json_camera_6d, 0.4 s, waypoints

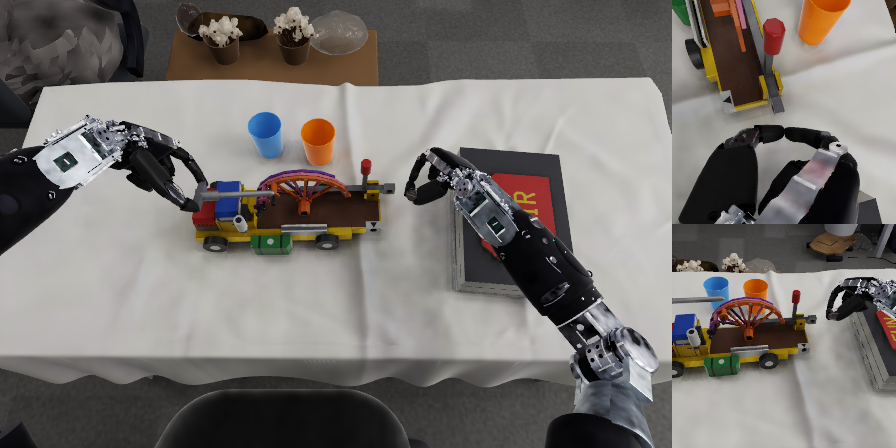R 127 -74 788, -52 11 85, 26 -92 28, 0, tips 27 31 139, 16 53 137, 2 26 75, -14 30 76, -32 34 79. L -199 -44 646, 65 61 46, -7 -55 83, 59, tips -16 7 143, -6 88 138, 6 33 70, 22 35 69, 39 39 69. Camera 772, 0 -42 -91
{"right": {"position": [0.127, -0.074, 0.788], "rotation": [-0.812, -0.371, -0.451, 0.264, -0.922, 0.282], "gripper": 0.000, "thumb": [0.027, 0.031, 0.139], "index": [0.016, 0.053, 0.137], "middle": [0.002, 0.026, 0.075], "ring": [-0.014, 0.030, 0.076], "little": [-0.032, 0.034, 0.079]}, "left": {"position": [-0.199, -0.044, 0.646], "rotation": [-0.756, 0.571, 0.320, -0.065, -0.553, 0.831], "gripper": 0.059, "thumb": [-0.016, 0.007, 0.143], "index": [-0.006, 0.088, 0.138], "middle": [0.006, 0.033, 0.070], "ring": [0.022, 0.035, 0.069], "little": [0.039, 0.039, 0.069]}}

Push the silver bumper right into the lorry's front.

{"right": {"position": [0.115, -0.063, 0.812], "rotation": [-0.805, -0.406, -0.432, 0.274, -0.901, 0.336], "gripper": 0.000, "thumb": [0.027, 0.031, 0.139], "index": [0.016, 0.053, 0.137], "middle": [0.002, 0.026, 0.075], "ring": [-0.014, 0.030, 0.076], "little": [-0.032, 0.034, 0.079]}, "left": {"position": [-0.226, -0.046, 0.653], "rotation": [-0.762, 0.553, 0.337, -0.070, -0.588, 0.806], "gripper": 0.013, "thumb": [-0.016, 0.007, 0.143], "index": [-0.006, 0.089, 0.138], "middle": [0.006, 0.033, 0.070], "ring": [0.022, 0.035, 0.069], "little": [0.039, 0.039, 0.069]}}
